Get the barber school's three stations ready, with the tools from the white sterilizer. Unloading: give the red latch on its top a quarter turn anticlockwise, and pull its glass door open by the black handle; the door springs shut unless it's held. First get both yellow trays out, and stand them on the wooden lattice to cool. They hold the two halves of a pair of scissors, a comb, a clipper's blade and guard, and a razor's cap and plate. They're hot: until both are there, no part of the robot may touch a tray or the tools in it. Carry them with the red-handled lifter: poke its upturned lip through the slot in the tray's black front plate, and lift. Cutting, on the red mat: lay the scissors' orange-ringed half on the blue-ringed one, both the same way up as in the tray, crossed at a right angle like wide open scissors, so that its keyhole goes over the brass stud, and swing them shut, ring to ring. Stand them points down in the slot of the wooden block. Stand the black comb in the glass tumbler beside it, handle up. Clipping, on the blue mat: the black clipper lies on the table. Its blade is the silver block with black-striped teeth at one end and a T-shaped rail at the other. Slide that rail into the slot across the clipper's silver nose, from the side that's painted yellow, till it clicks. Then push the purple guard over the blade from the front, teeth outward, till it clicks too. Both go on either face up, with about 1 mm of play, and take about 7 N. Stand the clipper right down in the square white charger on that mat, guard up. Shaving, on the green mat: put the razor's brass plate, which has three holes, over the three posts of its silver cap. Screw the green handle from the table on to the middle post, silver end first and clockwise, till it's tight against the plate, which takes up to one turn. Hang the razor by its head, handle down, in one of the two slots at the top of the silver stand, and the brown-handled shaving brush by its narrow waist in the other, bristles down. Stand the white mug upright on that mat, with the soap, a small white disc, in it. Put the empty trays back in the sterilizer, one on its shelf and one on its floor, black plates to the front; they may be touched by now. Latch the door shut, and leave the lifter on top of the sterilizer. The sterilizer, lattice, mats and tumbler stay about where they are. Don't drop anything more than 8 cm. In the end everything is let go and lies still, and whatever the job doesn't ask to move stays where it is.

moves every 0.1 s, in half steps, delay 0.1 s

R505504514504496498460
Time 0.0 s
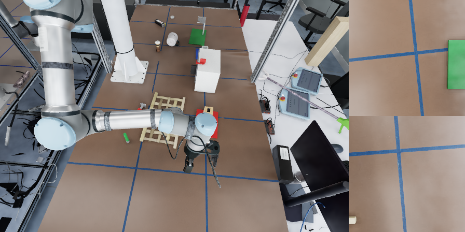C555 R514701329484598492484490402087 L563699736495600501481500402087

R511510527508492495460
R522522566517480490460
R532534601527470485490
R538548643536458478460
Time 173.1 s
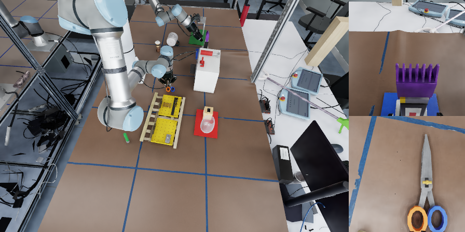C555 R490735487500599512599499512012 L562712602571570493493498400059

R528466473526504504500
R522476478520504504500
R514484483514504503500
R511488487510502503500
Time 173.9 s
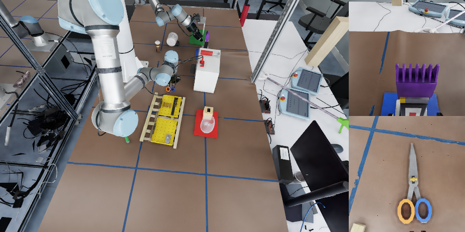C555 R494729483498597525600500509012 L562712602571570493493498400059

hold
hold
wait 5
R500500500500500500540
R500500500500500500540
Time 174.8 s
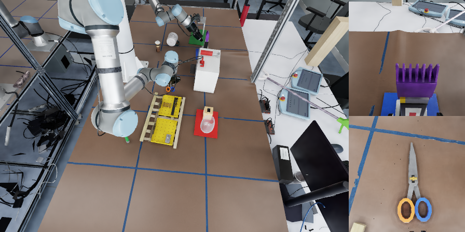C555 R494729483498597525600500509012 L562712602571570493493498400059

R500500500500500500540
R500500500500500500540
R500500500500500500540
R500500500502500500540
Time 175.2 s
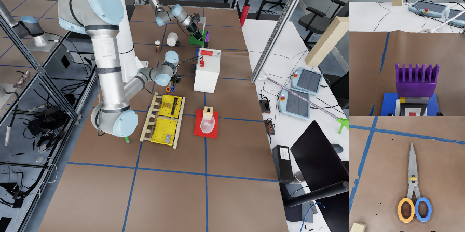C555 R494729483498597525600500509044 L562712602571570493493498400059

R500500500500500500533
R500500500500500500532
R500502500500500500526
R500502500500500500513
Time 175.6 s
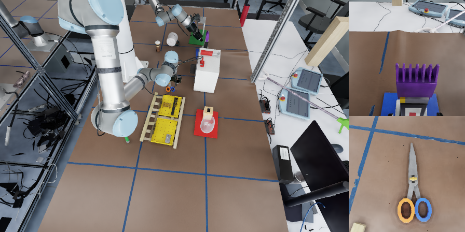C555 R494729483498597526600500509077 L562712602571570493493498400059

hold
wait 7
R499510506
R499522512
R497550528
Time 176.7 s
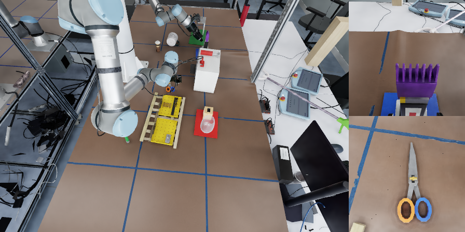C555 R494730483498597526600500509085 L562712602571570493493498400059

R496574541500498500500
R496588545
R496592543
R497582534
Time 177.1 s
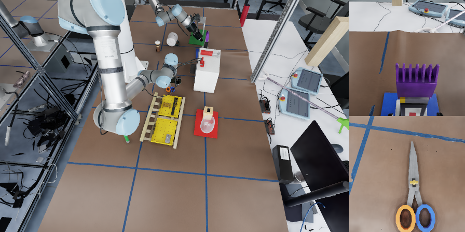C555 R494739488498597526600500509085 L562712602571570493493498400059

R496570526
R498552518
R497538514
R499528510
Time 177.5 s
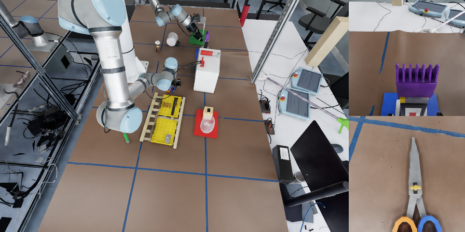C555 R494746490498597526600500510085 L562712602571570493493498400059

R499520508
R500512504
R500506502
hold
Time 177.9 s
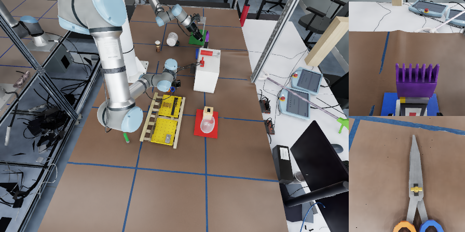C555 R494749491498597526600500510085 L562712602571570493493498400059

hold
hold
hold
R500500502500498500460
R500500502500498500460
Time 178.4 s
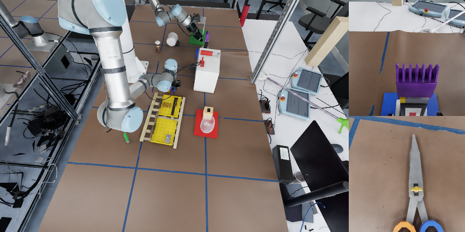C555 R494749491498597526600500510085 L562712602571570493493498400059

R500500502500498500460
hold
R500500500500500500460
R500500498500500500460
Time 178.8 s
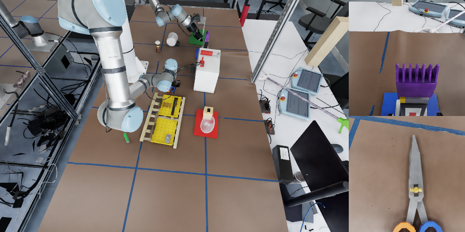C555 R494749492498597526599500510066 L562712602571570493493498400059

R500500498500500500460
R500486498500500500460
R500472498
R511440489497494492490
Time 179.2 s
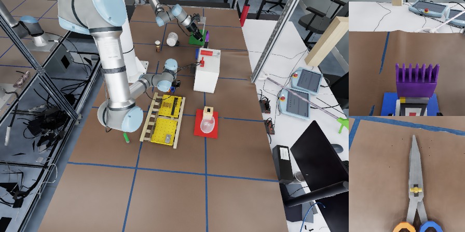C555 R494749492498597526599500510066 L562712602571570493493498400059

R524410478496490484490
R552390451489476465490
R576380429483466447490
R598372406475454432490
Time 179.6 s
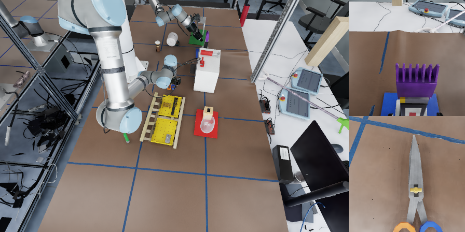C555 R497739488505597523598491517066 L562712602571570493493498400059

R614368391471446422490
R625364378462442417490
R630364371454440414490
R634364367446440413490
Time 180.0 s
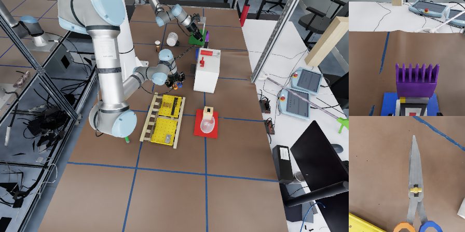C555 R509726477528595516587468537066 L562712602571570493493498400059

R638366364438442414490
R640368364430444414490
R640370364424448417490
R640374362416452420490
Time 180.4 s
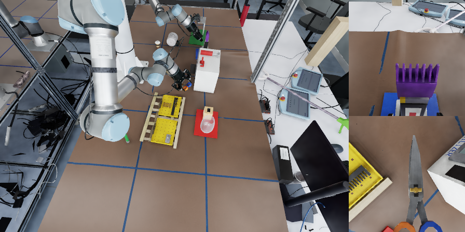C555 R525711461558582505559454566066 L562712602571570493493498400059

R640378362412458420490
R636388363409464426490
R632396365407472428490
R615412379414478438490
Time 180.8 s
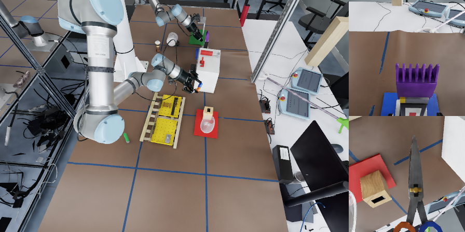C555 R542697445581558494530467589066 L562712602571570493493498400059

R600428392422484445490
R576460416442490459490
R556488438457494470490
R534506461472496481490
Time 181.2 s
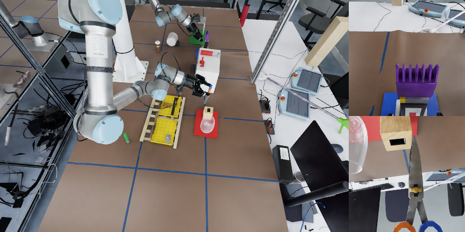C555 R555688432593534486518492598066 L562712602571570493493498400059

R520518476485498487490
R511516487491500493490
R505514493
R502510498
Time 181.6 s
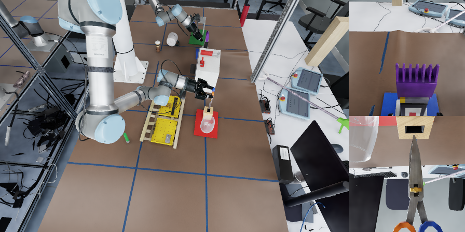C555 R558690428595526484516501599066 L562712602571570493493498400059

R500506498
hold
hold
hold
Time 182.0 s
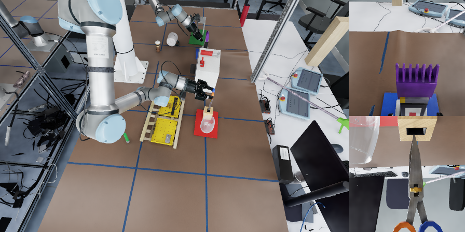C555 R558691428595526484517501599066 L562712602571570493493498400059

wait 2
R500502500504498500490
R500506500
R500512500
R500516500
R500516500
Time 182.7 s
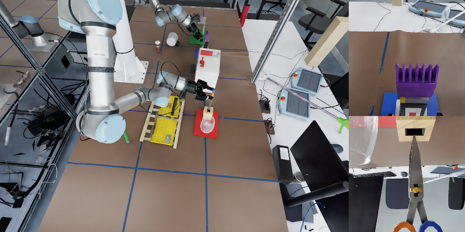C555 R558691428595526485516500599066 L562712602571570493493498400059

R500516502
R500514502
R502512502
R502508502
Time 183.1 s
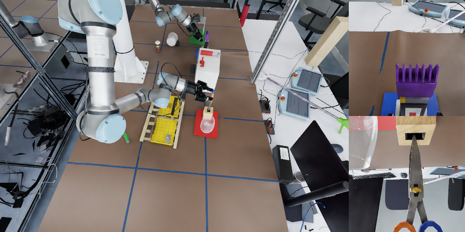C555 R558694428595526485516499599066 L562712602571570493493498400059

R502506502
R500502502
hold
hold
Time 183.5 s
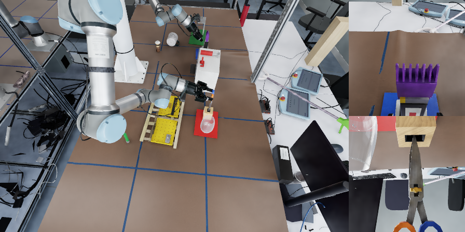C555 R558694428595526485516499599066 L562712602571570493493498400059

hold
R500512500
R500524500
R500546500502500498490
R500562500
R500564500
R500562500
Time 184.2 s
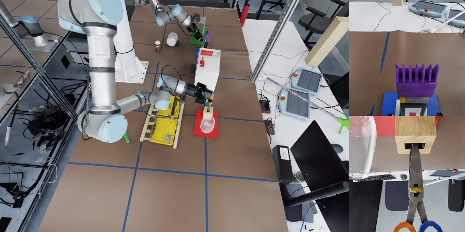C555 R558699428596526485516499599066 L562712602571570493493498400059

R500552500
R500544500
R500534500
R502526500
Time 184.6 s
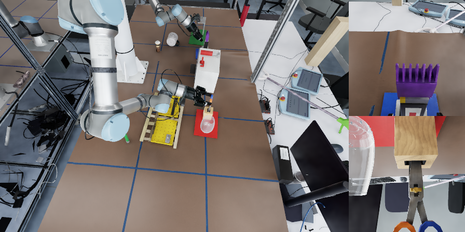C555 R558705428596525485516498599066 L562712602571570493493498400059

R502520500
R502516502
R500512502
R500508502
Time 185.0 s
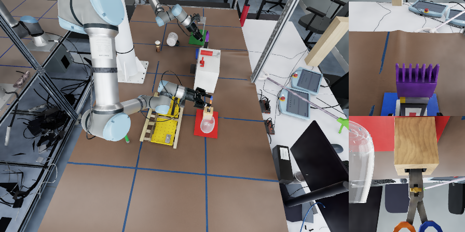C555 R558708428596525485516498599066 L562712602571570493493498400059

R500504500
hold
hold
hold
R500502500500500500514
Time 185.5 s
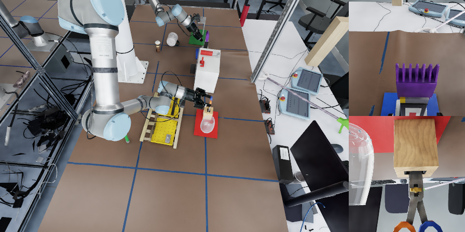C555 R558709428596525485516498599066 L562712602571570493493498400059

R500502500500500500514
R500500500500500500514
R500500500500500500514
R488496503500500500514
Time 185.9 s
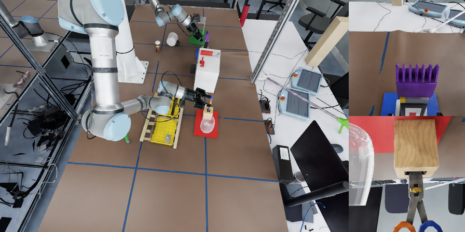C555 R558709428596525485516498599073 L562712602571570493493498400059

R474494504
R443486509498500502500
R413480514496498504500
R399488518484492520500
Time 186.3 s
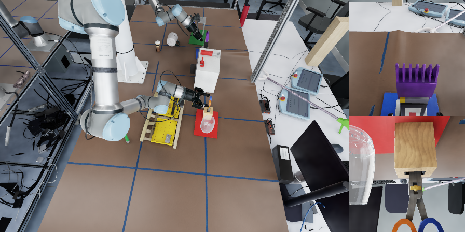C555 R555708429596525485516498599080 L562712602571570493493498400059

R393496520473486533500
R396512522457476552500
R400524522446468569500
R400534522437458580500
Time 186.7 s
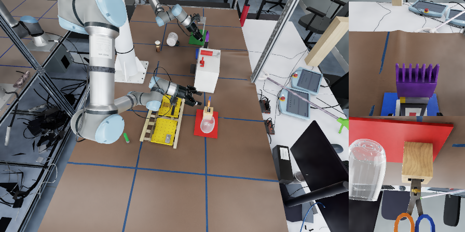C555 R543707431593535487510510599080 L562712602571570493493498400059

R398538522434452587500
R397540520436442588500
R395540520438436590500
R395540520444428590500
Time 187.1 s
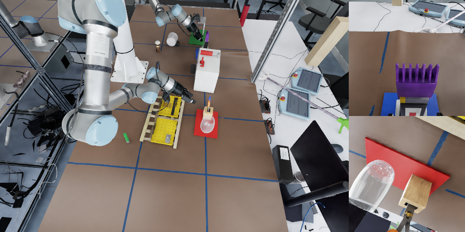C555 R532712434578562490484535592080 L562712602571570493493498400059

R393540520450424589500
R394538522458418588500
R394536524466414588500
R398534524476412583500
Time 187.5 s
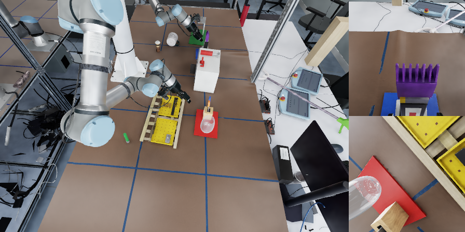C555 R519717436552585494443540572080 L562712602571570493493498400059

R400532524481412580500
R414528522489420571500
R423524519494430561500
R441518514497444549500
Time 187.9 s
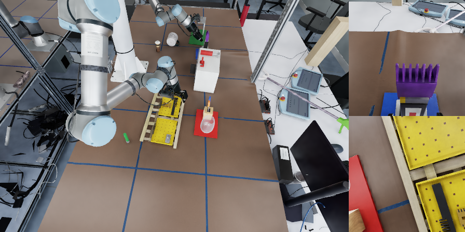C555 R506722439519598498410518539080 L562712602571570493493498400059

R453514511500456538500
R467510507499468528500
R474508504500476520500
R482506504499484514500
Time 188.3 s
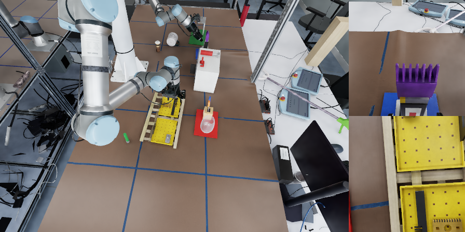C555 R501724441505600500403505523080 L562712602571570493493498400059

R488504501499490510500
R494502501501494506500
hold
hold
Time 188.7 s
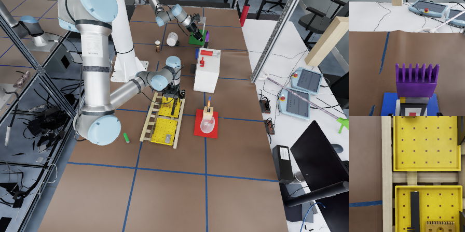C555 R500724441500600500402500518080 L562712602571570493493498400059

hold
hold
hold
R500512498500500500460
